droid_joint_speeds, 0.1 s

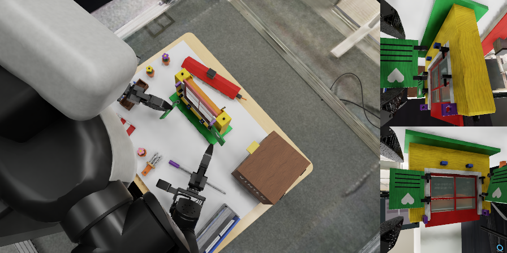R joints -1 -38 73 -74 47 19 -59, 296 -132 123, 86 50 -1, 2 -1 100, 92. L joints 21 31 -19 -90 81 28 -25, 263 66 112, 51 -80 -33, 7 -35 94, 83. Camera 117 -236 1142, 15 19 -97, 78 -62 0

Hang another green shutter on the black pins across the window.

[0.00, 0.00, 0.00, 0.00, 0.00, 0.00, 0.00, 0.00, -0.32, 0.00, -0.10, 0.59, 0.01, 0.16, -0.99, 0.55]
